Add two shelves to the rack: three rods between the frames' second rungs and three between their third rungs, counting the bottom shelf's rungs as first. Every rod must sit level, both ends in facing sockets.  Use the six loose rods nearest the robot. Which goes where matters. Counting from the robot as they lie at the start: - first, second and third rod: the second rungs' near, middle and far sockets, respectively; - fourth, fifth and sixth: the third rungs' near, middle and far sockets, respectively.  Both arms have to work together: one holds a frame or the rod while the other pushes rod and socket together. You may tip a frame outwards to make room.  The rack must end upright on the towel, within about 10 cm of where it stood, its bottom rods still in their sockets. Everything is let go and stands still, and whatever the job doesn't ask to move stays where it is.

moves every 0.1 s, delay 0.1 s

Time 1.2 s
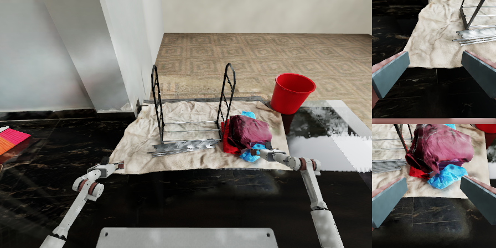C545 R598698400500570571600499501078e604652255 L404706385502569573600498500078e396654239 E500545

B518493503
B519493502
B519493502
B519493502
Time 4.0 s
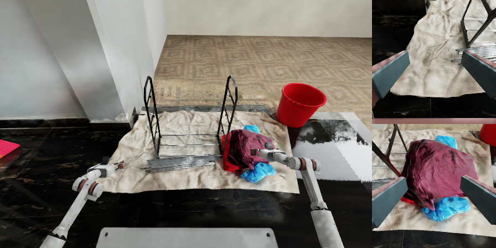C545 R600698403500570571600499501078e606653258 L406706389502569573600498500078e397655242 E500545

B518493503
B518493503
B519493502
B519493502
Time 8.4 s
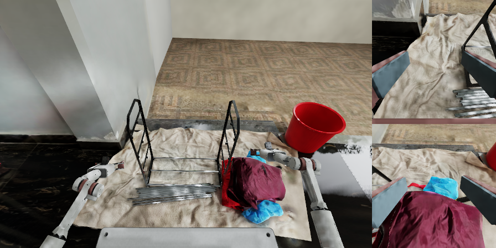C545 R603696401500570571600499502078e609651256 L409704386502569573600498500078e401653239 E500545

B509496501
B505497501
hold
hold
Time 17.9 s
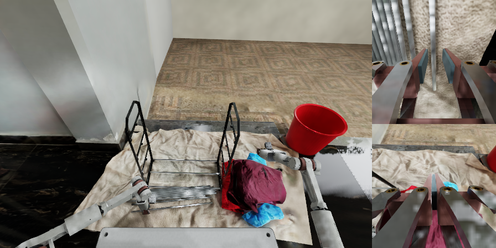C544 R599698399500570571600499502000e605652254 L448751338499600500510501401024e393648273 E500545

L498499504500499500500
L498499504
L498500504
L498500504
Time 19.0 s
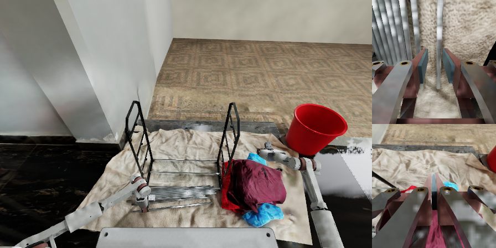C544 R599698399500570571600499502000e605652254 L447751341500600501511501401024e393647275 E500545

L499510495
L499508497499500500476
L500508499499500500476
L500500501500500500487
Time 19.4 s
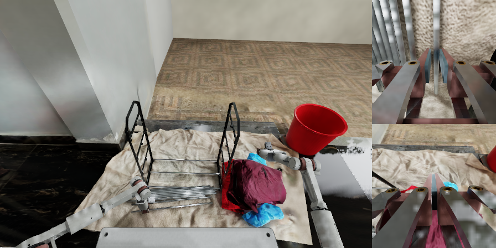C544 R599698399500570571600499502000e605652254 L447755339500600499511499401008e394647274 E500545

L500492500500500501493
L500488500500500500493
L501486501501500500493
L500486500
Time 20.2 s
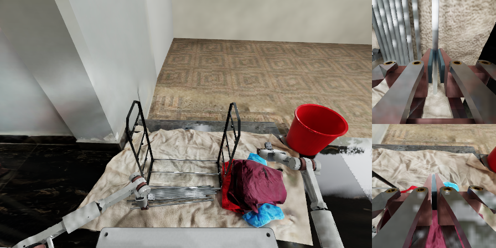C544 R599698399500570571600499502000e605652254 L447746340499600501511501401008e392647274 E500545

hold
hold
R498488506501498499500e504499504
R493457520505493497500e514495515
R485416535511486494500e527489529
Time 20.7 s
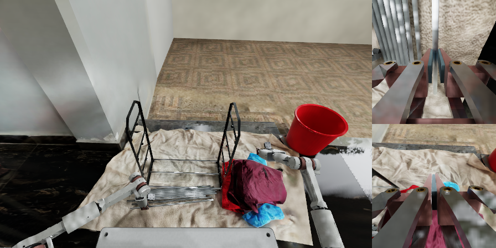C544 R596691402497569573600497507000e609650259 L447746340499600501511501401008e392647274 E500545

R476382538515479489500e539482540
R464362527517472484500e548472548
R454358507518468479500e555462551
R450371481517466473500e560453548
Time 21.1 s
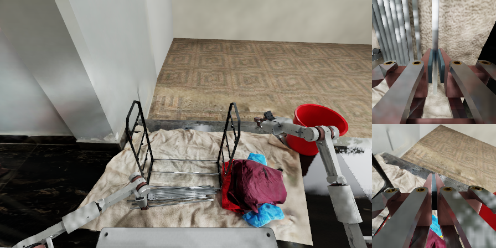C544 R581637412479553582586470541000e627639275 L447746340499600501511501401008e392647274 E500545

R453396456515464468500e561445542
R463427438512465464500e560440533
R479459428509468462500e556439522
R496485427506472463500e550442511
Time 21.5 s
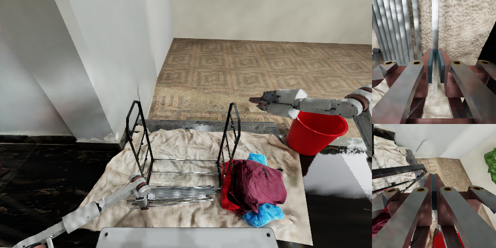C544 R563605386463555575528430565000e650617289 L447746340499600501511501401008e392647274 E500545

R511504432503477465500e543448503
R520512443501482470500e534457498
R521512458500487478500e524469495
R515508476499493487500e514482496
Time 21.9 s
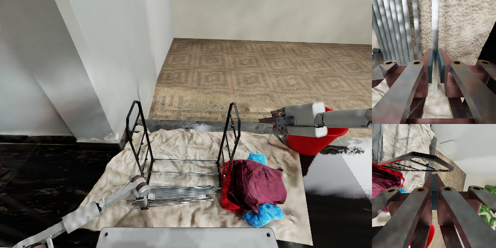C544 R569610361470569566477428565000e664601291 L447746340499600501511501401008e392648274 E500545

R507503492500498495500e505493499
Re503495498
Re506489495 Le502492501
Re507486494 Le502489501
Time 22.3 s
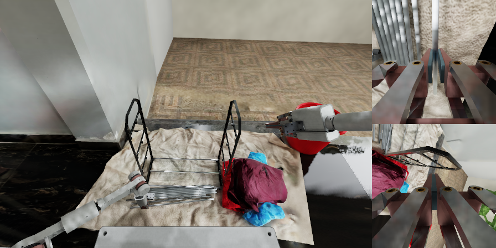C545 R572608359472570566472429565000e667598291 L448744340499600501511501401008e392647275 E500545

Re507485494 L499497500e502489500
Re507485494 L500497500e503489500
Re507485494 Le503489500
Re507485494 Le503490500
Re507485494 Le503490500
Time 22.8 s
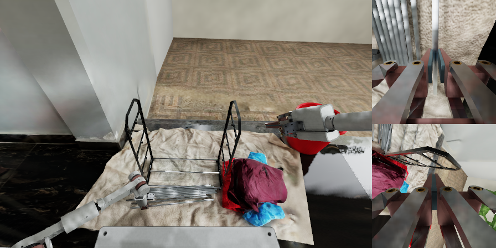C545 R572608359472570566472429565000e666598292 L448744340499600501511501401008e392647275 E500545

Re507485494 Le503490500
Re507485494 Le503490500
R494498503500499501500e496501504
R480495512500497503500e487503513
R460492523500493505500e475505525
R441489532500490506500e463507534
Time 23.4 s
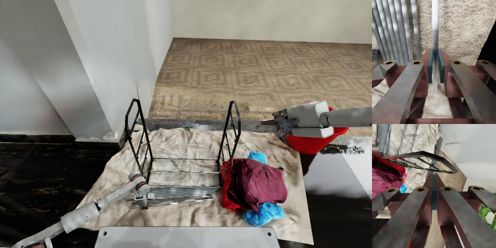C545 R563606364466569564472428563000e659599297 L448744340499600501510501401008e392647275 E500545

R425487537500488507500e450508541
R410488539501486508500e440507542
R399491537502485507500e431506541
R391494532502485505500e422503538
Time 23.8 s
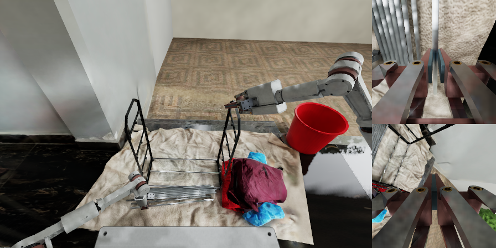C545 R528601381447563557468423555000e636602313 L448744340499600501511501401008e392647275 E500545

R385498525502486504500e417499533
R384503516503486502500e416497525
R388507506505486500500e418495516
R396509498505488499500e423494509
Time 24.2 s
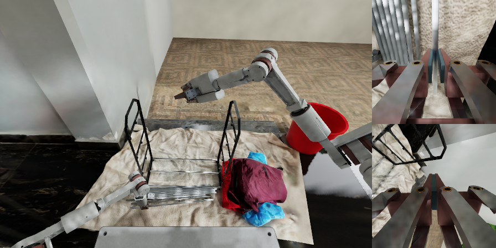C545 R480602390434558548460419543000e604601324 L448744340499600501511501401008e392647275 E500545

R409511491505490498500e432491504
R425510488505491497500e446490501
R444508489504493498500e461491501 Le498504501
R467504492502497499500e479493503 Le498506501
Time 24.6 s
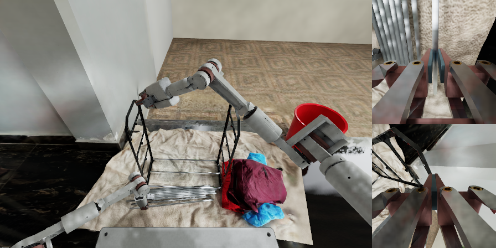C544 R447607386430557544452418531000e579601324 L447745339499600500511501401008e391647274 E500545

R488502496e494494505 L499502500e498507500
R498500499e503495507 Le498507500
Re505495507 Le498507500
Re505495507 Le498507501
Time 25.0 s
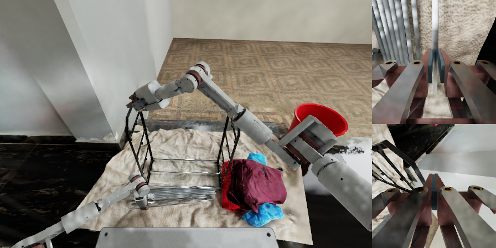C544 R444608385430557544452418530000e574601323 L447746339499600501511501401008e392647274 E500545

Re505495507 Le498507501
Re505495507 Le498507500
L504491508502498500493e502499501
L514467527509493499493e505500501
L522440546516487497493e509501500
L522424552519483496493e512501500
L516426545518482495493e511501500
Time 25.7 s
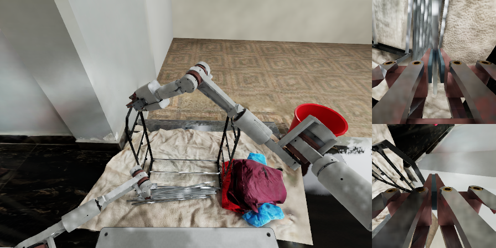C544 R444608385430557544452418530000e574601323 L453724355500598520529520406008e394647274 E500545

L509448529512488496493e507501500
L503479511505496498493e503500500
L501496502
hold
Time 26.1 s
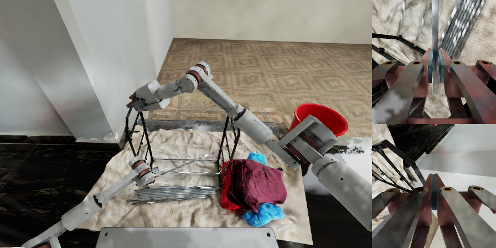C544 R444608385430557544452418530000e574601323 L456711363501595531539528412008e398647275 E500545

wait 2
L510497517504497499493e511498506
L529492547510492497493e529494519
L535489551511493497493e533492522
L519492526505497499493e517495512
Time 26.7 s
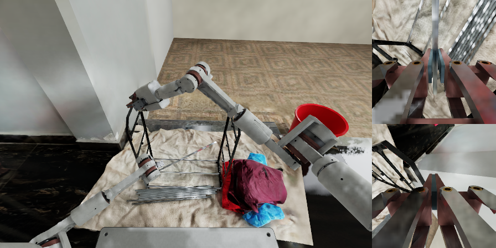C544 R444608385430557544452418530000e574601323 L465708378501591542547536420008e403646278 E500545

L504498505
hold
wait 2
R498504501
R497507502
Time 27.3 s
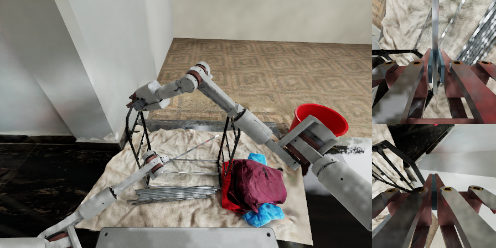C544 R444608386430557544452418530000e573602322 L466708379501591542548537420008e406645281 E500545

R498508502e488515488
R498508502e485518485
R497507500
R498506501
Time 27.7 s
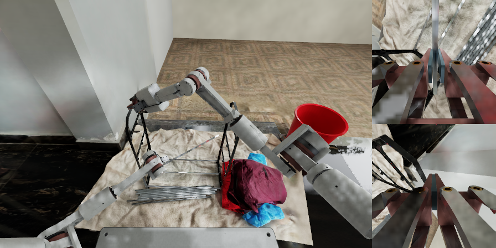C544 R443612387431557544452418530000e570607319 L466708379501591542548537420008e406645281 E500545

R498505501e490509490
R498505501e488511489
R498503499
R499502499
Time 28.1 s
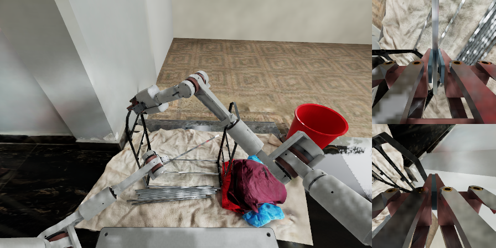C544 R443614388430557544452418530000e567610316 L466708379501591542548537420008e406645281 E500545

R499503500
R498504500e491507492
R498503500e490508491
R497503498
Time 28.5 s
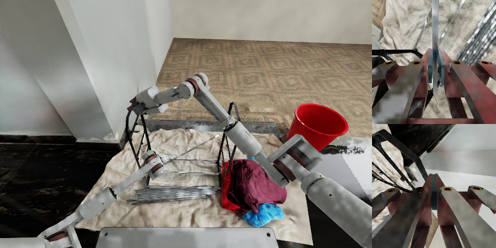C544 R442615388430557544452418530000e565611314 L466708379501591542548537420008e406645281 E500545

R499503499
R499503500
R498503500
R498503500e493504494
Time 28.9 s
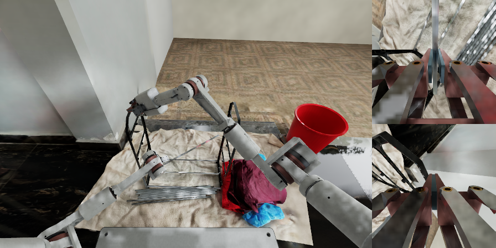C544 R442616388430557544452418530000e564612313 L466708379501591542548537420008e406645281 E500545

R498503500e493504494
R497504499
R498503500
hold
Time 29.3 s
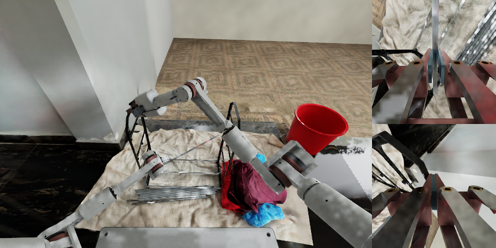C544 R441617388430557544452418530000e563613312 L466708379501591542548537420008e406645281 E500545

hold
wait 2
R499501500
R498502500
R498503499
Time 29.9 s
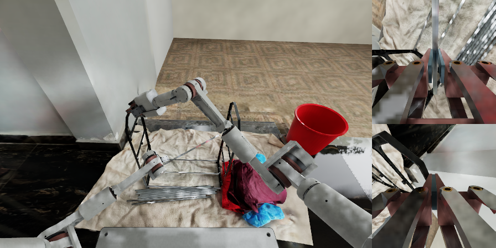C544 R440617388430556544452417530000e562613311 L466708379501591542548537420008e406645281 E500545

R498504500
R499503500
hold
hold
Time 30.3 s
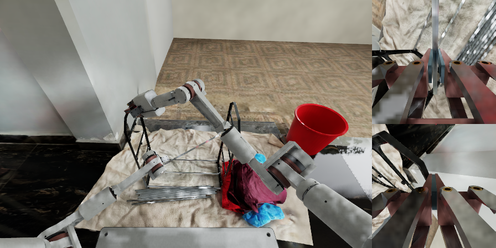C544 R439618388430556544453417529000e562614311 L466708379501591542548537420008e406645281 E500545

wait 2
R499502500
R498504500
R498504500
R498504500
R499504499
R500504499
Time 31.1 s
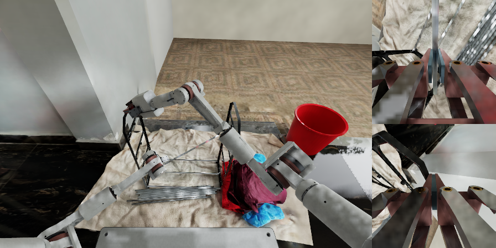C544 R438618388429555545453416529000e561614311 L466708379501591542548537420008e406645281 E500545

R501503500
R501503500
R501503500
R501502500
R501503499
R501503499
R501503500
R501503500
R500503500
R501503500
R501503499
R501503500
R502503499
R504504499
R504505499
R504505498
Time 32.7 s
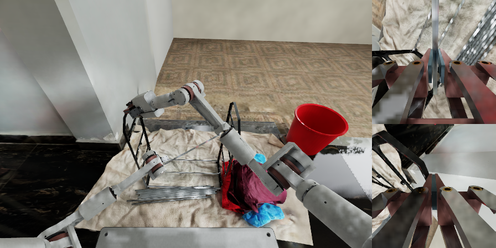C544 R438618388429554545453416528000e562614311 L466708379501591542548537420008e406645281 E500545

R503505498
R503505499
R504505499
R505506498
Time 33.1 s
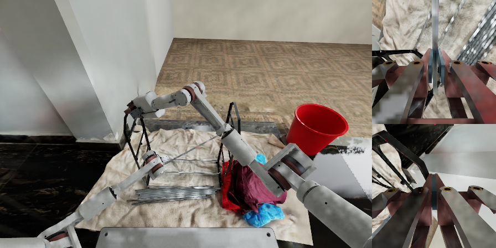C544 R439618388429554545454416528000e563615310 L466708379501591542548537420008e406645281 E500545

R505506498
R503505499
R502505499
R502505499
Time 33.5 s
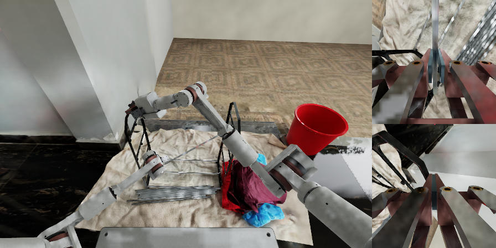C544 R440618387429554545454416528000e563616310 L466708379501591542548537420008e406645281 E500545

R501505499
R501505499
R502505500
R501505500
R501505499
R501505499
R502505499
R502505499
R501505499
R501505499
R501505499
R501505500 L501501500500502500493
R501505500 L501503499500504501493
R502505499 L499504499500504502493
R502505499 L500504499500504502493
R501505499 L501504500501505502493
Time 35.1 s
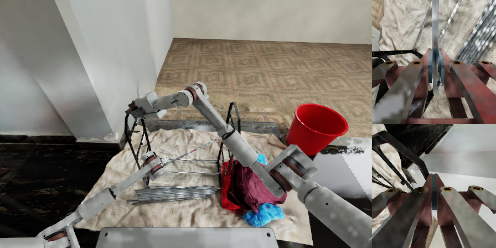C544 R440618387429554545454416528000e563616310 L466709378501591542543538418008e405645281 E500545

R501505499 L501503500500504502493
R502505499 L500503499500503502493
R502505499 L500503500500504501493
R501505500 L500504499500504502493
